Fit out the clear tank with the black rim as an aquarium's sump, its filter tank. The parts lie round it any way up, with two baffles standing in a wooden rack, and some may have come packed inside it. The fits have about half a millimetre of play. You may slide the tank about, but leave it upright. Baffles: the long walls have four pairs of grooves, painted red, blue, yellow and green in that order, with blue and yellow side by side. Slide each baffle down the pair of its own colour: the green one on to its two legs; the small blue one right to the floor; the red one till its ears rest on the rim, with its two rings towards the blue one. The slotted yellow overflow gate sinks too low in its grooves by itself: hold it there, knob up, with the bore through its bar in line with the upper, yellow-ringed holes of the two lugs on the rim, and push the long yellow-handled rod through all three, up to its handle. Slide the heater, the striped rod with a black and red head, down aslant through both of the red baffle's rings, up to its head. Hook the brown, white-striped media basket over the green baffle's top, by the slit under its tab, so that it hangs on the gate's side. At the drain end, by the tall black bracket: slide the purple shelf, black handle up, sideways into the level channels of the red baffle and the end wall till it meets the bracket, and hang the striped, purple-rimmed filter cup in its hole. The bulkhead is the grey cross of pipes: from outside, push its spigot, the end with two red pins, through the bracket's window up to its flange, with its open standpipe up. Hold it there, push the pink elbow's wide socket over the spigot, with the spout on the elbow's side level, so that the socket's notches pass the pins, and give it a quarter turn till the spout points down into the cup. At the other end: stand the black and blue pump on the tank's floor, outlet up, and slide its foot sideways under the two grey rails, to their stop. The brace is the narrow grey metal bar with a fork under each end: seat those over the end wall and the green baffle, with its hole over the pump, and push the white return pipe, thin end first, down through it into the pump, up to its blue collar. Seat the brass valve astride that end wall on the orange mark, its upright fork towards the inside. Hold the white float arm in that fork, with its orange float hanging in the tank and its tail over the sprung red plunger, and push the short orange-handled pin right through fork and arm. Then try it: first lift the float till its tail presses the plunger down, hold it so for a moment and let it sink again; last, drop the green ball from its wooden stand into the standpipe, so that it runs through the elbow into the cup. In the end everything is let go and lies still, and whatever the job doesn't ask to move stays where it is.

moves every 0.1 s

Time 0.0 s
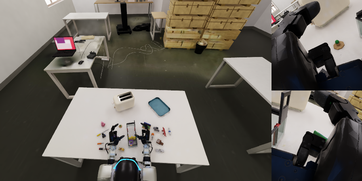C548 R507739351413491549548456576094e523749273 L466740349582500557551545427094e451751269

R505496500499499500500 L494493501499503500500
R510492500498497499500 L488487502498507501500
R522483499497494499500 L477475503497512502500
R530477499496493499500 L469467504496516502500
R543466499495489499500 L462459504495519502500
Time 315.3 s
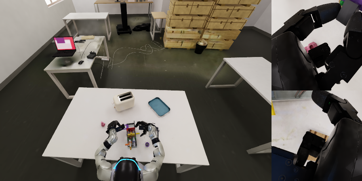C548 R506751351439566457455516588089e545727301 L462751360549586515526502403017e433733301

L509500502501501500490
L509501502
L506502501502500500490
L506501501
L507501502
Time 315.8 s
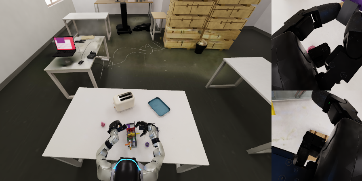C548 R506751351439566457455516588089e545727301 L466751361550585516525503403017e435733302

L507501502
L507501502
L503501501
hold
hold
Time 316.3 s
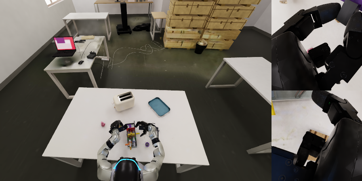C548 R506751351439566457455516588089e545727301 L468751361550585516524504403017e437733302

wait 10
L499500500500500500519
L499500500500500500519
L499500500500500500515
L499500500500500500510
L499500500500500500508
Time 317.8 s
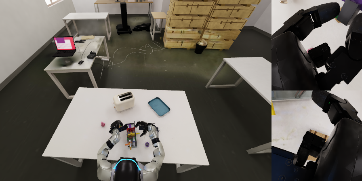C548 R506751351439566457455516588089e545727301 L468751361550585516524504403024e437734302

L499500500500500500507
L499500500500500500506
L500500500500500500506
L500500500500500500505
L500501500500500500505
L500500500500500500505
L500500500500500500505
L500501499500500500505
L500501500500500500505
L500500500500500500505
L500499500500500500505
L500499500500500500505
L494500499500500500505
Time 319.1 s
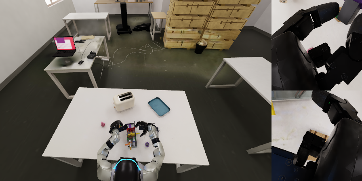C548 R506751351439566457455516588089e545727301 L467752361550585516525504403025e437734302

L489499499501500500505
L485499498501501497505
L486500497500502494505
L490500497500502491500
L494500498500502489500
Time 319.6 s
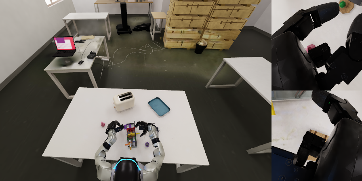C548 R506751351439566457455516588089e545727301 L461752361554582517525503403025e432735298

L496499499501502489495
L496500499501502489495
L494501499500502486483
L493502498500503483485
L491501498501503477487
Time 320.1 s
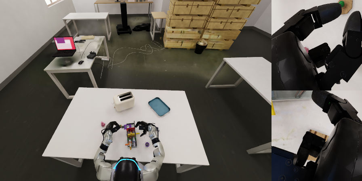C548 R506751351439566457455516588089e545727301 L458753360570570516523499403012e431738293

L489501497502504472494
L493500498502504470500
L499499498503504470500
L508499498502503474500
L515499497502503478500
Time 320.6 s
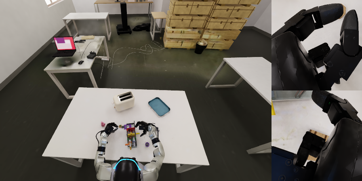C548 R506751351439566457455516588089e545727301 L456754359591538514518492402006e432741288

L519499497501503484496
L518500497501502488500
L512499498500501493500
L507499498500501496500
L504499498
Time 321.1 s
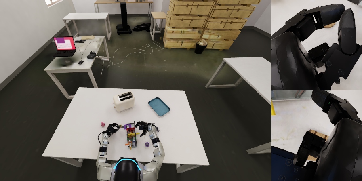C548 R506751351439566457455516588089e545727301 L460754359595528513516491402000e435743288

L504499498
L504499498
L504499498
L504499498
L503499499
hold
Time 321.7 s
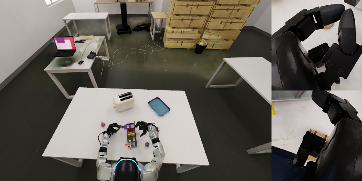C548 R506751351439566457455516588089e545727301 L461754359596526513515491402000e435743288

hold
L505500500
L510500501
L512500502
L512501502
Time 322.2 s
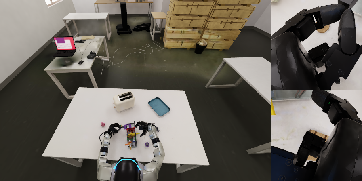C548 R506751351439566457455516588089e545727301 L465754359596525512515491402000e436744288

L513500503
L513499503
L509499502
L507499502
L507500502
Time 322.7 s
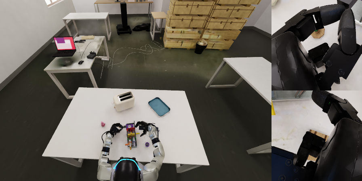C548 R506751351439566457455516588089e545727301 L469754359596525512515490402000e438744288

L508500503
L506499502
L506500502
L506500502
L506499502
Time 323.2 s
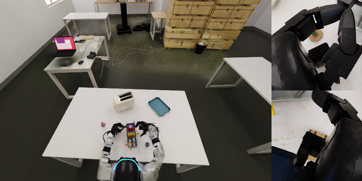C548 R506751351439566457455516588089e545727301 L471754360596525513516491402000e440744289

L505500501
L504499500
L504499500
L504499500
L504499500
L504499500
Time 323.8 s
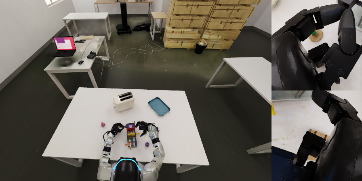C548 R506751351439567457456516588089e545727301 L471754360596526514516491402000e440744289

L503499500
L502499500
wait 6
R509500499 L494497499
R518500498501500499500 L486496498
R525500491504501498492 L482485496503501499500
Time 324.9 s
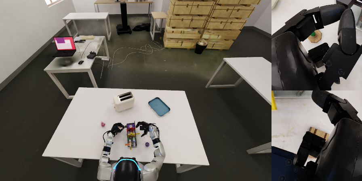C548 R509752350440568457455516588089e547727299 L471753359596526510513491401000e439744289

R529501485505503496492 L477476497505499499500
R528499479508502496483 L476472498505498499500
R527496478509502496484 L478474498504498499500
R528497478509502495477 L480479498503498499500
R527495478510502495484 L482481499503497500500
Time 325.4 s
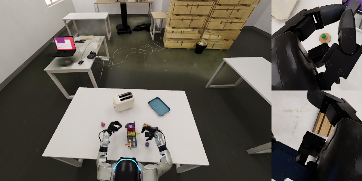C548 R521753340445575464458512590067e557728287 L466742358597522509510499401000e435742289

R525496479510502495489 L486489500502497500500
R523496479509501496495 L489495501501497500500
R519494482509501496500 L490500502500497501500
R516496482508501496500 L490500502500496501500
R510496485508502496500 L490501502499496501500
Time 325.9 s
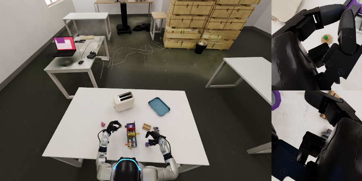C548 R529753329450582473459505591061e563726274 L465739358597522510510501400000e434742289

R505496487508502496500 L490501502499496501500
R501496491506502496500 L492502501
R501498495504502496500 L494501500
R501499497502502497495 L497501500
R501501496501502497495 L498501500
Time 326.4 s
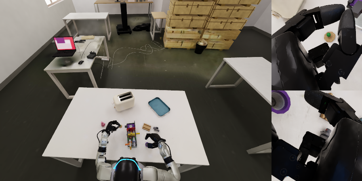C548 R527752326452585479459499591059e564725269 L463740358597522512513500401000e433742289

R501502496501502497494
R501502496502502497500
R503502498501502498500
R504501499500502498500
R505501500500502498500
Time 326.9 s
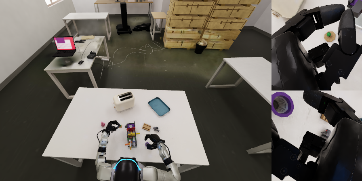C548 R526752324452586480459498591056e564725267 L463740358597523513513500401000e433742289

R505501500
R506501500
R506502500
R504502500
R503501500
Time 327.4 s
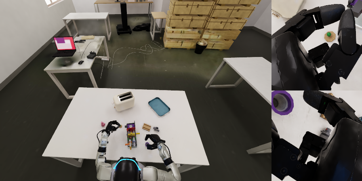C548 R527752324453586481460499592056e564724267 L463740358597523513513500401000e433742289

R502501500
hold
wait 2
R499505500500504500500
R499509500500506500500
R497510499500507501500
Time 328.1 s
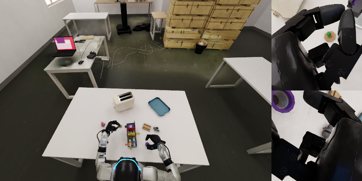C548 R528754325453587484465499594056e563725266 L463740358597523513513500401000e433742289

R496508498500505501500
R495507498
R495507498
R495508498
R495508498
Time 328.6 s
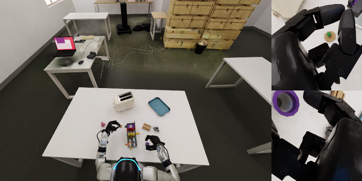C548 R527757324452587486469499595056e563727265 L463740358597523513513500401000e433742289

R497506499
R497503499
R497501499500499501460
R497500499500499501460
R497500499500499501460
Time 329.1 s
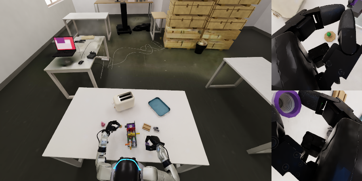C548 R527758324452587486469499595035e562727265 L463740358597523513513500401000e433742289

R497500499500499500469
R498500499500499500469
R498500499500499500469
hold
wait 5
R500493501 L502499502497501497514
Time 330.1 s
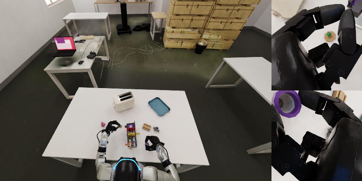C548 R526758324452586485468499595035e562727266 L463740358597522512513499401000e433741289

R500486502 L504498505493501494510
R499482508500502500490 L506496509488501489524
R499481514 L508495512484502486522
R497482519500503500490 L509496514480503483538
R496482521500503501490 L510496514479503482532
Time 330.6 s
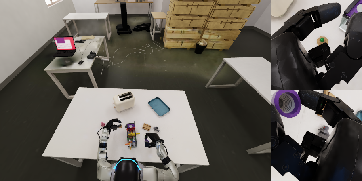C548 R525750329452587486469498595035e562726271 L465737363599508507509478403023e436738297

R495481524499504501490 L511497513478503481540
R497481526498504500490 L511497513478503481535
R496481527498504500490 L511496512480503483540
R497482527498505500490 L510497511482502485532
R496482526498505500490 L509498508486502488532
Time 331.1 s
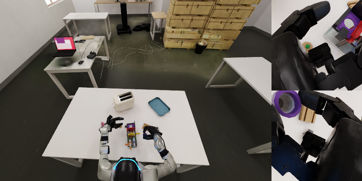C548 R521741340451586487472498596034e560725284 L468736369599485506498451413064e439731306

R497481526498505500490 L508497507488502489524
R496481524499505500490 L507497505492502492521
R496483522499505500490 L507498503494502494515
R494482520500504500490 L507497502496503496515
R494481519499504500490 L507495502497503496512
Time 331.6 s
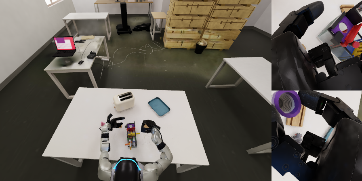C548 R517733349450586488475499597034e556720296 L470736371597476508492441420084e441727309

R490479519499505500490 L506496501498502498509
R486477521500505500490 L504497501499501499507
R482479520500505500490 L504495501500501499506
R481483520500505499490 L504496501501501500505
R479488518499505499490 L505496500501501500505
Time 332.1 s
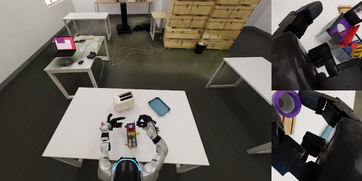C548 R508724357449585488478500598034e548715306 L470736371596475508491440421088e441726310

R479489518500505500490 L504497500501501500505
R479492516500504500490 L503497500501501500505
R480493515501504500490
R482493514501505499490
R482495511501505499490
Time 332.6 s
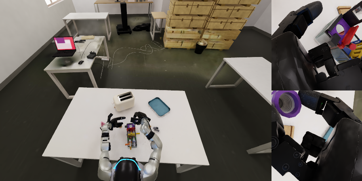C548 R498722362448585488481502598034e538712312 L471735371597475507490441420088e441726310

R484497509502505499490
R485500507502505500490
R486505505502504500490
R484509503502504499490
R491518504502504499490
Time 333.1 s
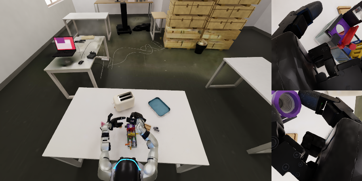C548 R490726363448585490485502599034e532714313 L471735371597475507490441420088e441726310

R495527504502503499490
R500528505502502499490
R499523504503501499490
R500517504503501499490
R500513504503500499490
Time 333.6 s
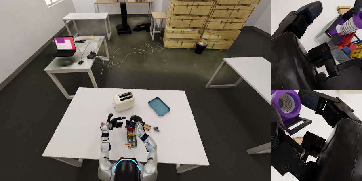C548 R489739363448585490487504599034e530721311 L471735371597475507490441420088e441726310

R500505504503500499490
R500499504503500499490
R500496503
R499496503
R500496503
R500496503
R500496502
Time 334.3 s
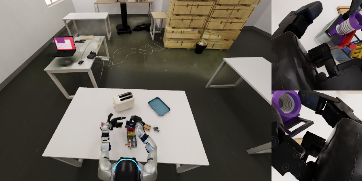C548 R489740364448585491487502599034e530722311 L471735371597475507490441420088e441726310

R500497502
R500498501
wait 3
R500502500
R501504499501500499490
R501506499
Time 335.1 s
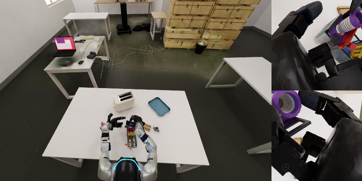C548 R489740364449586493487500599034e530722311 L471735371597475507490441420088e441726310

R500508498
R500508499
R499509499
R499510499
R500511499
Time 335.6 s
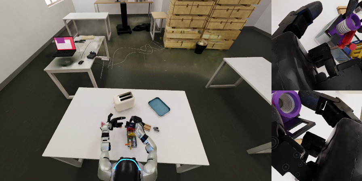C548 R489743364449586494487500599034e530723310 L471735371597475507490441420088e441726310

R500508499
R500505499
R500504499
R500504499
R501503499
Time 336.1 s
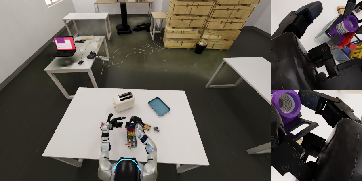C548 R489744364449586494487500599034e530724309 L471735371597475507490441420088e441726310

R501502500
hold
hold
hold
hold
R500501500500501500519
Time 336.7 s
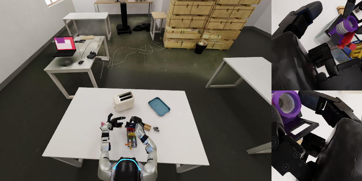C548 R489745364450586493487500599034e530724309 L471735371597475507490441420088e441726310

R500500500500501500519
R500500500500500500516
R499499500500500500510
R499499500500500500508
R500499500500500500506
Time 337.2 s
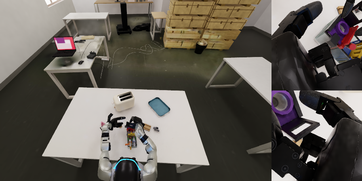C548 R490745364449586493488500599042e530724309 L471735371597475507490441420088e441726310

R500499500500500500506
R499499500500499500505
R500499500500500500505
R499499500500500500505
R500499500500500500505
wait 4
R502491500 L494502500500501506500
R503482500 L487504500500502512500
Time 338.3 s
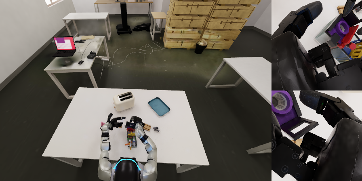C548 R490743364450586493487501599043e530723310 L470735371597478506491441420088e441725310

R503473500 L475508501501502523494
R504471499 L466511502501502531494
R502475499 L460514502502503538488
R501480498 L457516501501504542489
R501485499 L452518501501504545483
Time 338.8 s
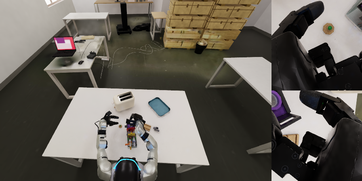C548 R490732364450586493487500599043e531717312 L455738372597526500515446417078e436717312

R502488499 L450518501501504545488
R501493499 L449518501502503545483
R501497500 L450517501502503545488
L449515502503503546483
L449512502503504547488
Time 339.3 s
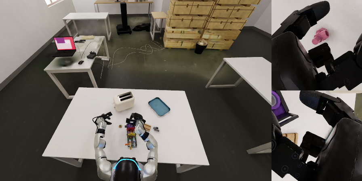C548 R490729364450586493487500599043e531715313 L436745373561579497537467413057e433713312

L448511502503504546484
L447512502503504546488
L452512501502503541486
L456510500502501537490
L470505499501500523494
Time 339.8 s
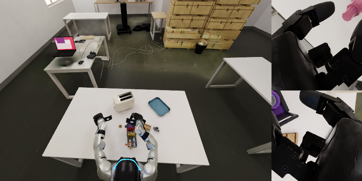C548 R491729364450586493487501599043e531715313 L419750375508600499542496409039e433715311

L483503499500499512500
L491501499500499505500
L492500498500498503500
L493499499
L493499498
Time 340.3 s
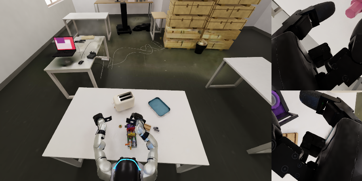C548 R491729364449586493487501599043e531715313 L417750375502600499541498409039e433715311

L494500498
L496500499
L497500500
L498500499
hold
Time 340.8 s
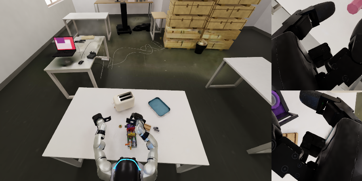C548 R491729364449586493487501599043e531715313 L416750374500600499542499409039e433715311

hold
hold
hold
L500506500
L500510500
L499513499
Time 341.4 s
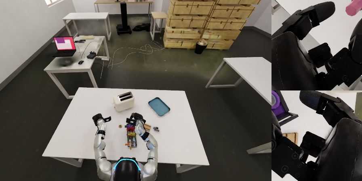C548 R491729364449586493487501599043e531715313 L415752374500600499543499410039e434716311

L501512499
L502510500
L502510501
L502510501
L502510500
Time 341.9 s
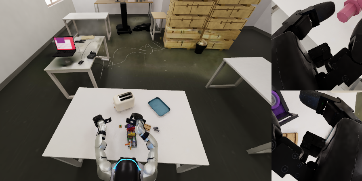C548 R491729364449586493487501599044e531715313 L415756374500600499543499410039e435717311

L502505501
L503503501
L503502501500500499463
L503501501501500499463
L502501501500500499475
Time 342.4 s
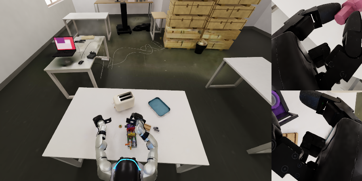C548 R491729364449586493487501599044e531715313 L415757374500600499543499410014e436717311

L503500502501501499489
L500500500500500500489
L501500500500500500489
L500500500
hold
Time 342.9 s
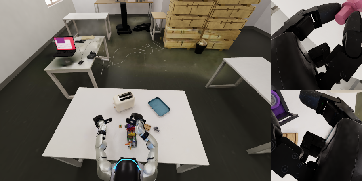C548 R491729364449586493487501599044e531715313 L416757374501600499543499410014e436717312

hold
hold
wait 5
R503499497503500501500 L500496500
R506497494506499502500 L500493499
R509495489510497504500 L501490499500501499490
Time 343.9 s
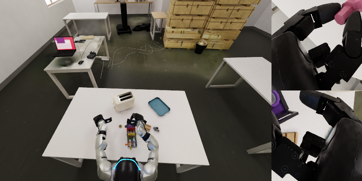C548 R492729363448585496487497599044e534718311 L416756374501600499542499409014e435717311

R510492486513496505500 L501489497500500498490
R514488480519495507500 L503492495499501496490
R518483476524494508500 L507494494500502495490
R522480472529493510500 L509495493500502493490
R523479470531492511500 L511494492500502492490
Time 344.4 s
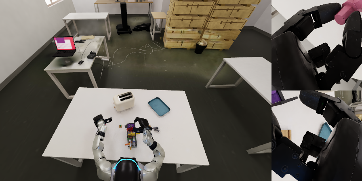C548 R502727353440578516483468593044e546728298 L419753372508600498539495408014e430718308

R520480468532490511500 L516492491500503489490
R519483468532491511500 L517490489501504487490
R514488467533490511500 L528486484501507480490
R510490467534490512500 L538481480501509475490
R509486466534489512500 L548474475501511468490
